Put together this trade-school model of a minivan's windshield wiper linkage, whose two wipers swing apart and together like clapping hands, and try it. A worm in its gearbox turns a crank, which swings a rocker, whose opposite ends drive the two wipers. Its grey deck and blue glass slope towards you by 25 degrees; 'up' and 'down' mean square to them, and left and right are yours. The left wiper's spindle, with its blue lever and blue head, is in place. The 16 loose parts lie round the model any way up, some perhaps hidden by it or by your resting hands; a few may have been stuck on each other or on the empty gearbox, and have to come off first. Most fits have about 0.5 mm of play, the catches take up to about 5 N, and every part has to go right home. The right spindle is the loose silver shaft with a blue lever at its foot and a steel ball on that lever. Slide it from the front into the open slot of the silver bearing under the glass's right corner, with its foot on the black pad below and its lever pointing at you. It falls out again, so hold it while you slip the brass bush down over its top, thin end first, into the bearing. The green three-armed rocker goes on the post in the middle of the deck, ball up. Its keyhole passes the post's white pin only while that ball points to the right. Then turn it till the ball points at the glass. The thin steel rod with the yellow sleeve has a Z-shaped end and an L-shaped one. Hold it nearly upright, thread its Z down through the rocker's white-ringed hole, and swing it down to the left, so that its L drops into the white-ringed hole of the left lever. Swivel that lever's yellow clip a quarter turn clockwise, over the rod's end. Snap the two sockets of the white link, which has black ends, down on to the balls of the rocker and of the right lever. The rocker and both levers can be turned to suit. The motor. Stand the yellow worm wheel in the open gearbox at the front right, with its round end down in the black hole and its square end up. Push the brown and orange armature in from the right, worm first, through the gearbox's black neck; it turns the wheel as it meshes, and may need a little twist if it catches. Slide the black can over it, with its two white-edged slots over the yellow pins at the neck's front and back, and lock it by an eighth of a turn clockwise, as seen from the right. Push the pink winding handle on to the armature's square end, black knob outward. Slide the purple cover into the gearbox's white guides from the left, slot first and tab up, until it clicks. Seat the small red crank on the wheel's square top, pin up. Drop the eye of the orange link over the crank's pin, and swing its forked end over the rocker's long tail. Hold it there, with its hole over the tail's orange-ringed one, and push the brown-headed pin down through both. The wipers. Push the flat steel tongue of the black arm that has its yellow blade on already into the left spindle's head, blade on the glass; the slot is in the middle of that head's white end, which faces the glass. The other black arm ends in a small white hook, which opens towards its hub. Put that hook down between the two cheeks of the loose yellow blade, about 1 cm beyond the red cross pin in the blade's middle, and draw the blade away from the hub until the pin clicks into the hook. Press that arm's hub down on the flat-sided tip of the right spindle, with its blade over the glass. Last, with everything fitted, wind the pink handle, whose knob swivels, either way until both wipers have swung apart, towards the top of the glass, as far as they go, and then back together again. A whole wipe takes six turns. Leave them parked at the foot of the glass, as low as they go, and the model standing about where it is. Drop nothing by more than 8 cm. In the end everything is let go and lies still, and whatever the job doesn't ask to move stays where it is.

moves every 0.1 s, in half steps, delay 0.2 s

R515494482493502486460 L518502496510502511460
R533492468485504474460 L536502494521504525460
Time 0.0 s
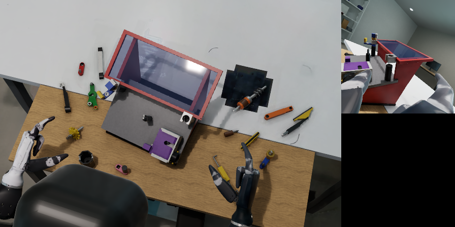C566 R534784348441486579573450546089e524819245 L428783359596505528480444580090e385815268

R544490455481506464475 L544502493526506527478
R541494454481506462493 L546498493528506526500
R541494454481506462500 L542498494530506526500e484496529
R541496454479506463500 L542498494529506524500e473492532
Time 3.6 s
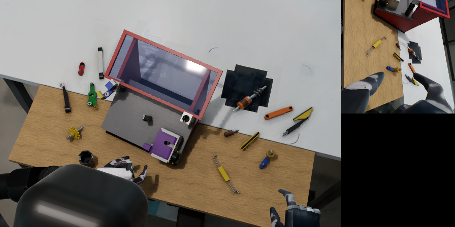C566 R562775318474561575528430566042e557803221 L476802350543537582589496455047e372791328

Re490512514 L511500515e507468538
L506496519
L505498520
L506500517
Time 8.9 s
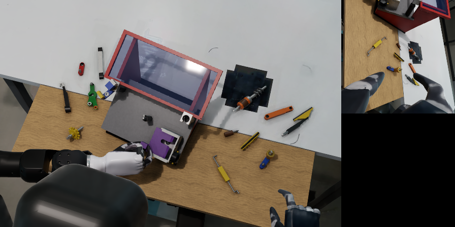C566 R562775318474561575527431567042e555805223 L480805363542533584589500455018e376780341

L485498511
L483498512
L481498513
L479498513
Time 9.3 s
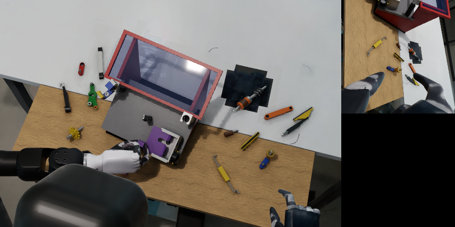C566 R562775318474561575527431567042e555805223 L478805364543533584589501455018e374779340

L477498514
L477498514
L477498514
L479498513
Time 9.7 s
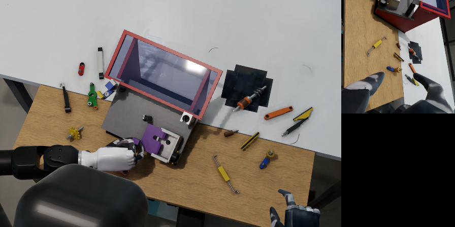C566 R562775318474561575527431567042e555805223 L475805366543533584589500455018e371777339

L483498506
L487496500
L490496495
L494492494
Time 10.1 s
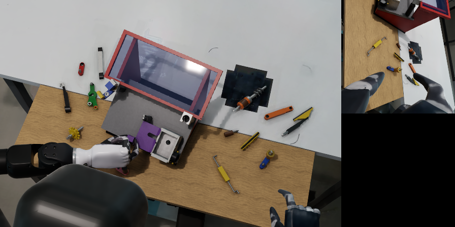C566 R562775318474561575527431567042e555805223 L471805368542533585590501455018e369775338

L493490492
L492490488
L492490488
L495492491
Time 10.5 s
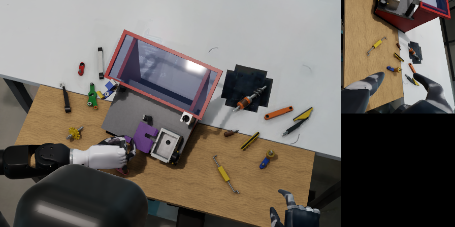C566 R562775318474561575527431567042e555805223 L469805367542533585590501455018e367775337

L498492494
L501494497
L501492497
L501494497
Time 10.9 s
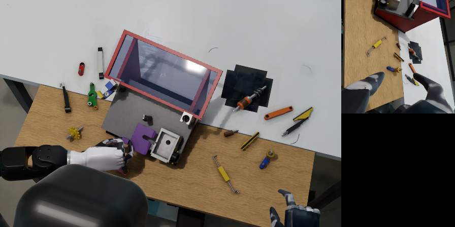C566 R562775318474561575527431567042e555805223 L468804366542534584590501456018e366774337

L501494497
L502496499
hold
hold
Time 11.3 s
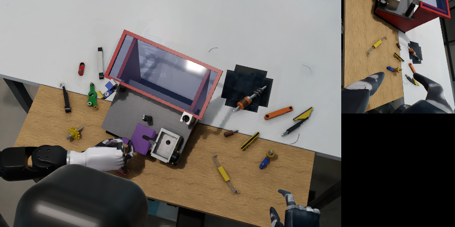C566 R562775318474561575527431567042e555805223 L468804365542533585590501456018e365774336

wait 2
L495492472493502498490
L488484445489504498490
L489496430483506499490
L492514427476504504490
L495522430477504506490
L505534435473500509490
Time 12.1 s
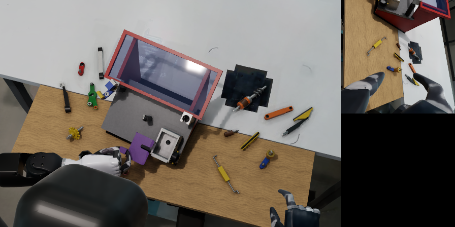C566 R562775318474561575527431567042e555805223 L467801356545539581589494454018e363773334

L514548440471496514490
L519540449479498512490
L531542468480494511490
L539550489480490515490
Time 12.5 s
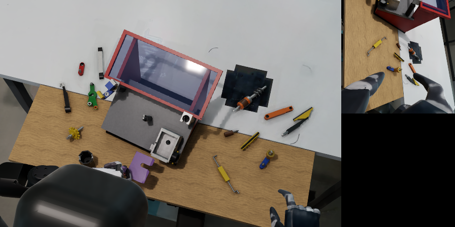C566 R562775318474561575527431567042e555805223 L468807345539555574590493457018e365777334

L537544492483494512490
L535530503491494510490
L529528509492492509490
L527526510492494509490
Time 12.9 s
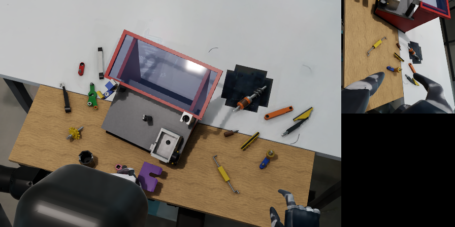C566 R562775318474561575527431567042e555805223 L474816342528568568594496465018e375784336

L522522507494496508490e536500524
L514514504498498505490e524492521
L510510503
L507514502
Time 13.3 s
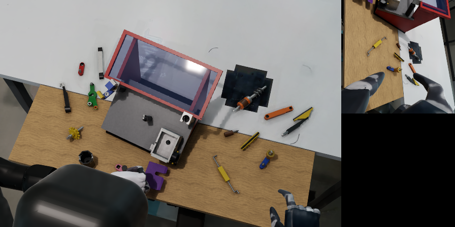C566 R562775318474561575527431567042e555805223 L477820344522572566595499469018e380786339

L504520501
L504518501
L504518501
L504516501
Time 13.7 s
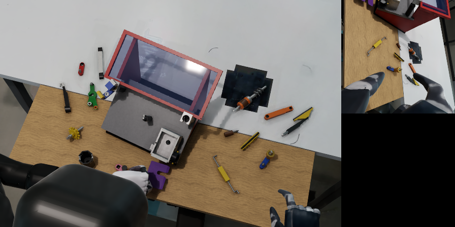C566 R562775318474561575527431567042e555805223 L478822345522572566595500469018e382786340

L501512497
L501506497
L501504497
L501504497
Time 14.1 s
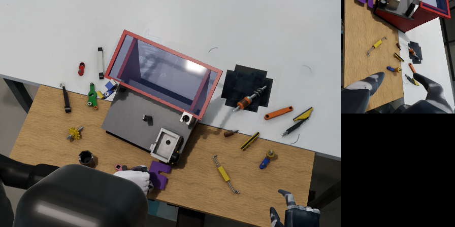C566 R562775318474561575527431567042e555805223 L479823345522571567595500469018e382787340

L501504497
L499504498
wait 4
L500506500502500499490
L500510500506500498490
L499516496506500498490
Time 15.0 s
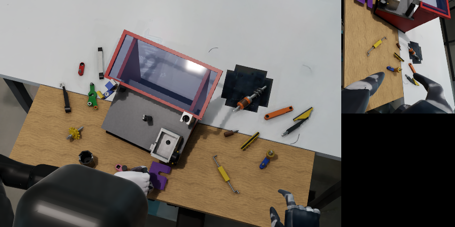C566 R562775318474561575527431567042e555805223 L479824345522571567595500469018e382787339

L500518494506502498490
L499516496
L499512496
L500506500
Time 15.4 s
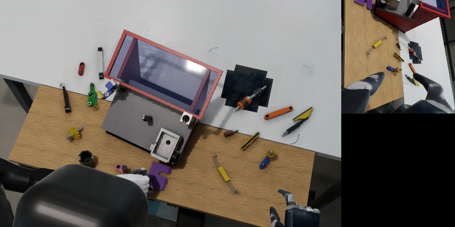C566 R562775318474561575527431567042e555805223 L479826345524567570595500468018e382789338

hold
hold
hold
L500502500498498501526
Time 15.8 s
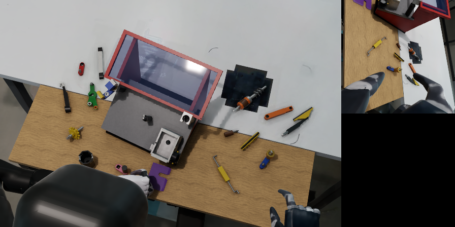C566 R562775318474561575527431567042e555805223 L479827345524567570595500468018e382790337

L500502500498498501526
L499502498500500500518
L498500501500500500505
L497502499
hold
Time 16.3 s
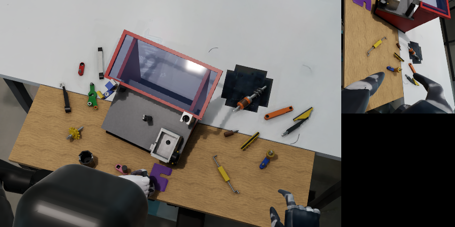C566 R562775318474561575527431567042e555805223 L479827345524567570595499468033e382790337

hold
L499494496
L497488492
L495480487
L494474483
L496480489
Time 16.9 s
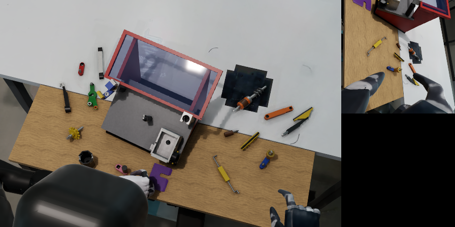C566 R562775318474561575527431567042e555805223 L479826344524567570595499469034e382790337

L499490496
hold
hold
hold
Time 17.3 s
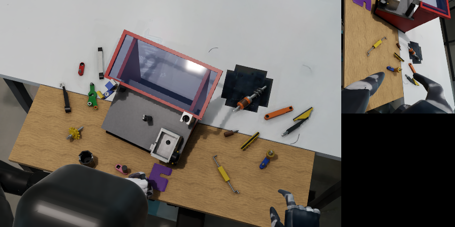C566 R562775318474561575527431567042e555805223 L478824342524568570595499469034e381789337

hold
L485474501499496498486
L471450501496490495486
L446434521494482487493
L426434538492474482500
L418452545494476481500
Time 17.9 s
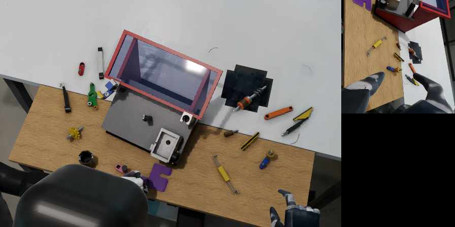C566 R562775318474561575527431567042e555805223 L474818342522569569596497473026e377787336

L423472535493482486500
L425482534492484488500
L451488523496488493500e453482461
L448496528497490492500e455484454
